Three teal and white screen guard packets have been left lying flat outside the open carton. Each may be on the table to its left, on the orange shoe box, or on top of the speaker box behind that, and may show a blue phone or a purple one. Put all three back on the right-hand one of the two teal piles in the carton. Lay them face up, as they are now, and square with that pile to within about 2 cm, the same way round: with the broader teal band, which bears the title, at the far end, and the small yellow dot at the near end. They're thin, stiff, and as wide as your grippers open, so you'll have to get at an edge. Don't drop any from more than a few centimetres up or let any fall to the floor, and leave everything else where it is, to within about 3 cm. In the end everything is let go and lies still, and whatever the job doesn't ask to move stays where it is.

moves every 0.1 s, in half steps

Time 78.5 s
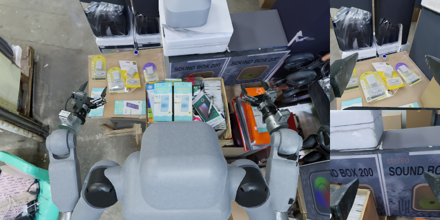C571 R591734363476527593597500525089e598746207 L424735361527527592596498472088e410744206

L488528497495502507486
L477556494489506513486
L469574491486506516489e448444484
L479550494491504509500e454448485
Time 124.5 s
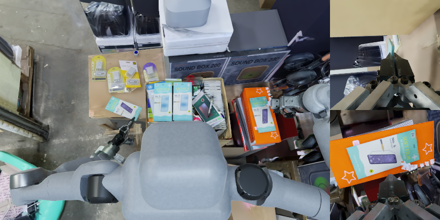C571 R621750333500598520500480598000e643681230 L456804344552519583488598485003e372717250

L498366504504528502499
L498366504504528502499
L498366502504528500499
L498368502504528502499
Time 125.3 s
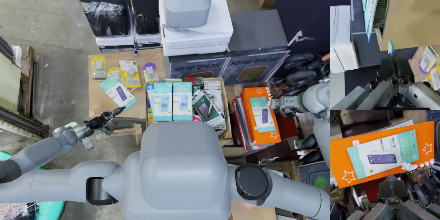C571 R621750333500598520500480598000e643681230 L451760342579525556477597490003e366671249

L532410494504530502499e510442503
L540420494504530504499e509458507
L557438486502530502499
L565448487502528502499
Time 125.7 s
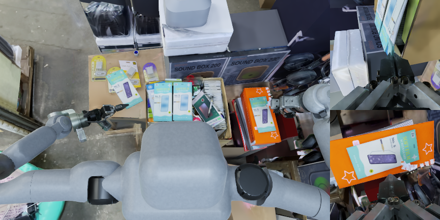C571 R621750333500598520500480598000e643681230 L458749340588528539471596495003e367664249

L575458486504528502499
L581468485504528500499
L561474489504518498499
L559480491504516498499e493554509
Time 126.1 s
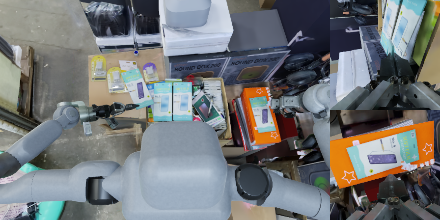C571 R621750333500598520500480598000e643681230 L471746338592531525468595500003e366675250

L571492486502520500499
L579492483502520498499
L579490485502518498499
L581486487502518498499
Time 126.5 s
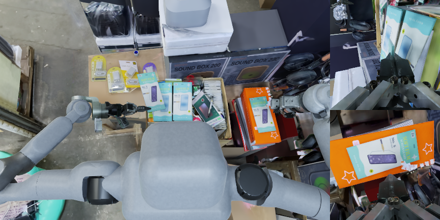C571 R621750333500598520500480598000e643681230 L482749335593534514465594503003e366693252

L581486485504520498499
L551488488504514498499
L553492486502514498499
L567498484500518500499
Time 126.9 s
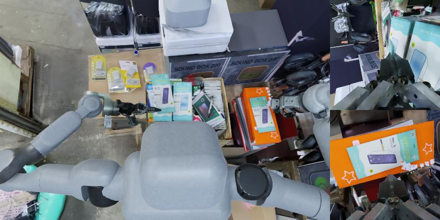C571 R621750333500598520500480598000e643681230 L496749333594535503465593507003e367700262

L575494484500520500499
L547494491502512500499
L539494492502510498499
L539496490500510498499
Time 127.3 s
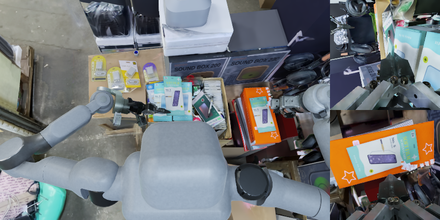C571 R621750333500598520500480598000e643681230 L505751331593536495464593510003e370704273

L539492490500510498499
L531492492500508498499
L527490493502506498499
L523490493502506498499
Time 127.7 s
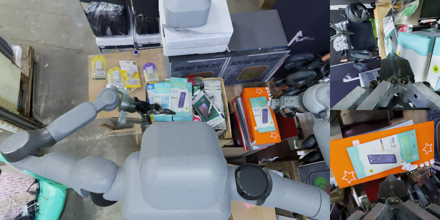C571 R621750333500598520500480598000e643681230 L511752330592537491464592512003e372706279

L521488494500506498499e507492525
L519490494500506498499e505488528
L520490496
L521490494502504496499
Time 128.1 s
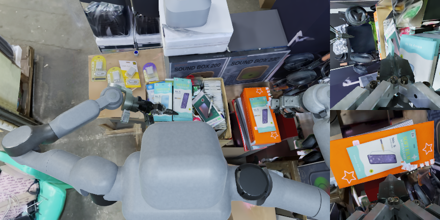C571 R621750333500598520500480598000e643681230 L514752329592538488463592513003e373705283

L515490494
L508490497e501492510
L506488497e501490508
L506488497
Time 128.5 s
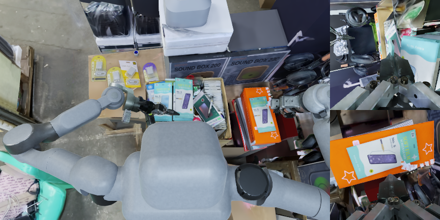C571 R621750333500598520500480598000e643681230 L514752329592538488464592513003e373705285

L506488497
L506488497
L504490498
L504494498
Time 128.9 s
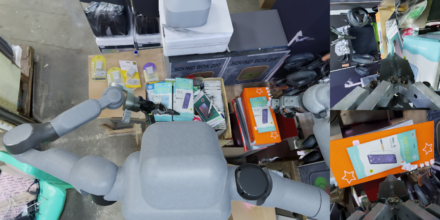C571 R621750333500598520500480598000e643681230 L515751329592537488465593513003e373705285

L502496498
hold
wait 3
L498512500
L498524502
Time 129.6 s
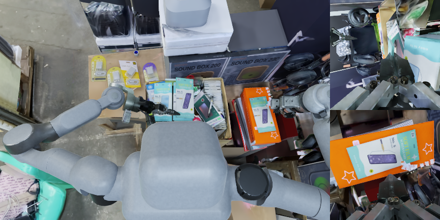C571 R621750333500598520500480598000e643681230 L515752329592536487465593514003e374705285

L498524502
L498522500e501490510
L498520502e501484512
L496520502
